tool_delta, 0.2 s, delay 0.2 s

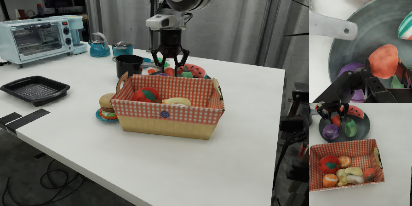R 54 263 727, -1 100 -4, 100 1 -4, 42. Camera 316, 0 47 88, 100 1 0

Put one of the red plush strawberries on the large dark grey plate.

R506495512500504499518
